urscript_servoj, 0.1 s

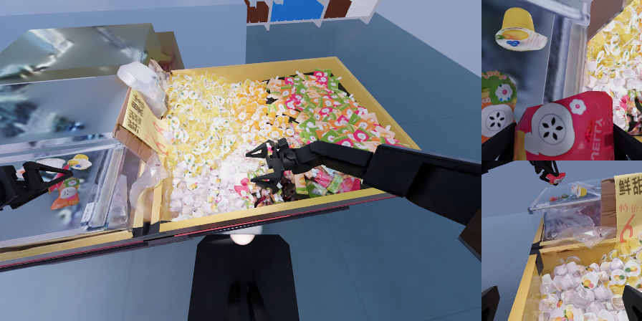R joints -44 33 82 -74 -36 49 -31, 450 -12 305, -14 99 -2, 98 14 -14, 98. L joints -36 -46 42 109 81 8 -67, 368 495 378, 58 -22 -79, 26 -86 43, 73. Torso joints 11. Base. Camera 216 25 747, 50 0 -87, 1 -100 1
servoj([-0.7675, 0.5759, 1.4276, -1.2920, -0.6342, 0.8583, -0.5332]) # right
rq_move(4) # right
servoj([-0.6237, -0.7982, 0.7416, 1.9109, 1.4176, 0.1449, -1.1617]) # left
rq_move(69) # left
set_torso([0.011])
set_base([0.000, 0.000, 0.0000])

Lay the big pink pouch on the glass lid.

servoj([-0.7688, 0.5759, 1.4285, -1.2920, -0.6342, 0.8583, -0.5332]) # right
rq_move(1) # right
servoj([-0.6779, -0.8426, 0.7900, 1.8141, 1.2815, 0.0380, -1.1052]) # left
rq_move(83) # left
